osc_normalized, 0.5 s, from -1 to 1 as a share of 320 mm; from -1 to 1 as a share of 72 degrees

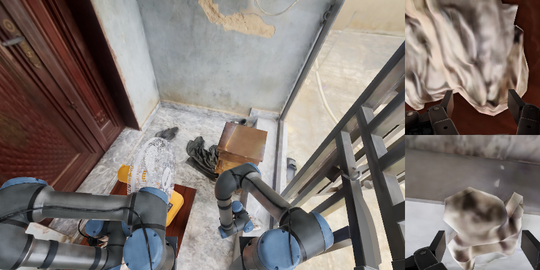R 331 -308 -426, -4 -34 -94, 99 -12 0, 82. L 129 482 -62, 1 -5 -100, 96 30 0, 63. Camera -103 27 1153, 63 0 -77, 0 -100 0

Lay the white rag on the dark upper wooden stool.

[0.000, -0.016, -0.048, 0.004, 0.006, 0.007, -0.99, -0.002, -0.003, -0.051, -0.001, -0.001, 0.004, -0.28]
